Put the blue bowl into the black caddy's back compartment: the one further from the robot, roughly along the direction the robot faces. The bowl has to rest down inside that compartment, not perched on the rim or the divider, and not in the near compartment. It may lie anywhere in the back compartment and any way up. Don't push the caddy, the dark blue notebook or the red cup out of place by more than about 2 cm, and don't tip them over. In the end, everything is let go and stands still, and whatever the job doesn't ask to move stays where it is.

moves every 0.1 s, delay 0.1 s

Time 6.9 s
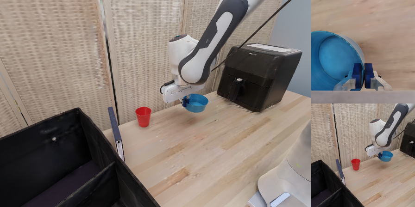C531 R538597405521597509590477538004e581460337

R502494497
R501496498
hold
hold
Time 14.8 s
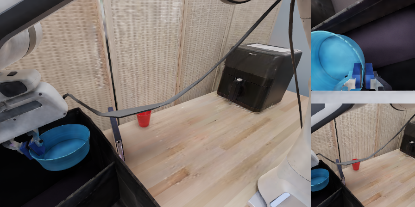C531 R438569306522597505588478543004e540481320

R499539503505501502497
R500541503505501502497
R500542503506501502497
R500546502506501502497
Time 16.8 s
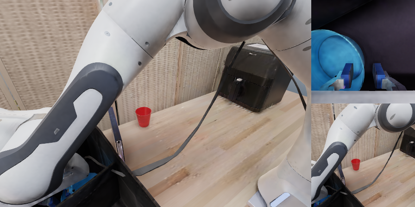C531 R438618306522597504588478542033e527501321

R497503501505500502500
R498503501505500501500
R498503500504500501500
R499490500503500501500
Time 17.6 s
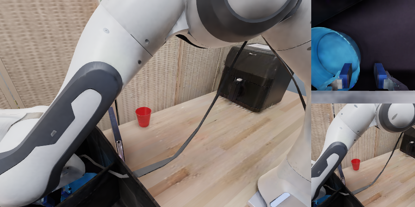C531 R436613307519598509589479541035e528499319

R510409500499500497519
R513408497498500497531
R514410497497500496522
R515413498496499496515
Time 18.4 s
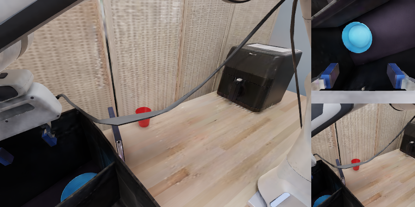C531 R435565307518598513590478538079e540481316

R511473497495498496500
R511490497495498496500
R510498497495498496500
R510499497495498496500
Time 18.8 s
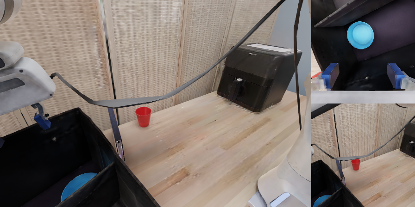C531 R435556308518598513590479538079e542478316

R510499497495498496500
R508498498495498497500
R506498499497499498500
R504498500
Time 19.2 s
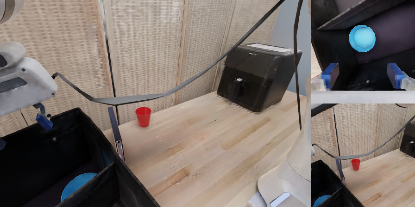C531 R437556307521597510589477540079e542478316

R503498500
R502499499
hold
hold
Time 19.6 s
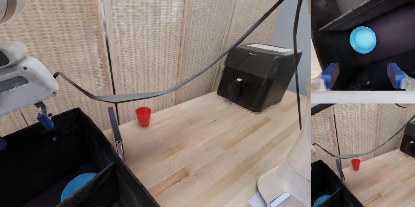C531 R437556307521597509588477541079e542478317

hold
hold
hold
hold
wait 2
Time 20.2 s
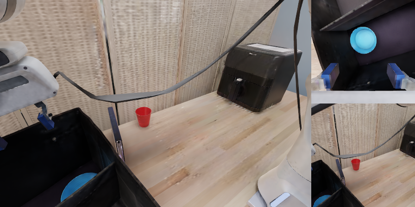C531 R438555307521597509588477541079e543478316

hold
hold
R499500502
R499500501
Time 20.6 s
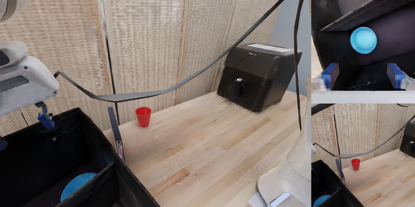C531 R438555307521597509588477541079e543478316

R499500501
hold
hold
hold
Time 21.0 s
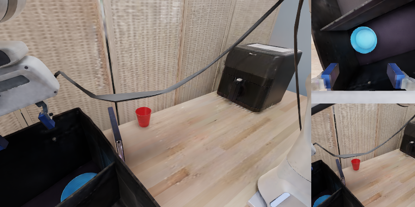C531 R438555307521597509588477541079e543478316

hold
hold
hold
hold
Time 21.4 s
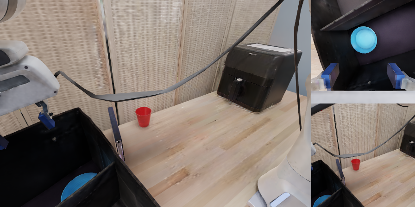C531 R438555307521597509588477541079e543478316

done
